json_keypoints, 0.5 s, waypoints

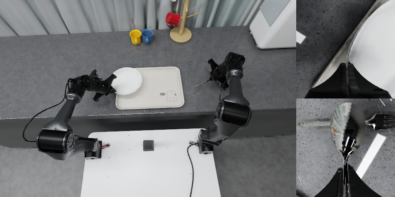R 308 -366 76, 26 3 -97, -88 -40 -25, 4. L 269 177 68, 29 -39 -87, 56 -67 49, 3. Camera -188 -5 840, 46 0 -89, -5 -100 -2
{"right": {"points": [277.1, -369.5, 191.9, 318.9, -361.1, 79.1, 297.5, -370.8, 73.0]}, "left": {"points": [234.5, 223.6, 173.3, 275.6, 168.9, 74.1, 262.8, 184.5, 62.8]}}

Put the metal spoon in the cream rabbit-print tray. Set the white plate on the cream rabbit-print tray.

{"right": {"points": [292.8, -273.8, 182.4, 317.9, -247.1, 67.7, 308.1, -264.1, 63.4]}, "left": {"points": [224.0, 160.8, 170.5, 268.0, 109.5, 70.9, 256.9, 122.9, 61.0]}}
